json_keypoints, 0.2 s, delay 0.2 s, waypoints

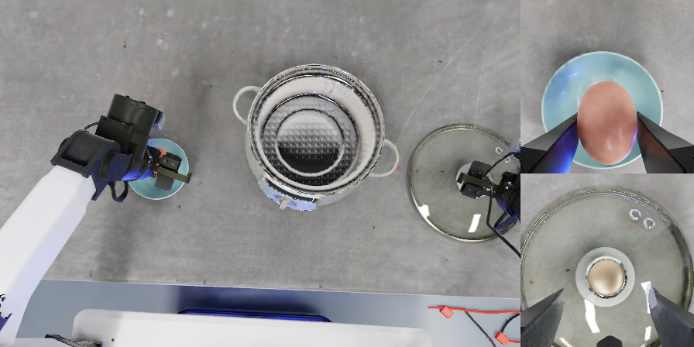R 343 -409 102, 40 -12 -91, -30 -96 0, 66. L 348 190 96, 19 -6 -98, -31 -95 0, 43. Camera 197 -1 826, 19 0 -98, 5 -100 1
{"right": {"points": [295.4, -394.7, 210.6, 355.9, -368.4, 101.5, 330.4, -450.6, 101.5]}, "left": {"points": [324.7, 196.8, 213.3, 338.0, 160.1, 95.6, 357.2, 219.7, 95.9]}}

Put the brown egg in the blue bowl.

{"right": {"points": [295.0, -393.8, 209.9, 355.3, -367.9, 100.6, 329.9, -450.3, 101.0]}, "left": {"points": [322.8, 199.1, 200.3, 337.6, 164.9, 82.9, 354.8, 218.2, 82.9]}}
